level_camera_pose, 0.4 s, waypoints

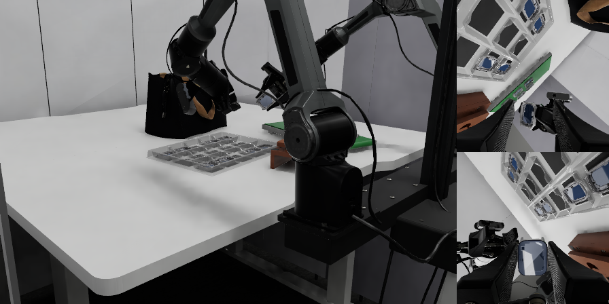R 98 162 1093, -66 50 -56, 67 72 -15, 36. L 8 150 1046, 46 50 74, -28 -71 65, 46. Camera 302, 0 27 96, 100 0 0
R524540523434550444567572485036 L502538512546550574472429565046

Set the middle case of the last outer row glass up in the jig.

R539540512454569444540572557031 L510538506535567565539426555046
